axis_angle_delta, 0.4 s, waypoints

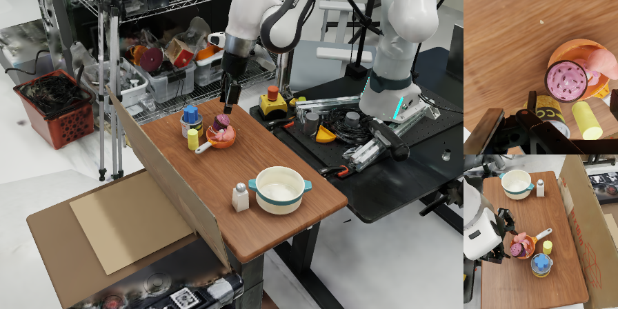R 511 -137 104, 25 4 -97, 33 93 13, 70. Camera 1020 811 854, -37 -66 -66, -88 48 1

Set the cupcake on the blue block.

position: 1.3 0.2 -5.1; rotation: 0.05 0.19 0.98 0.5; gripper: 7.0
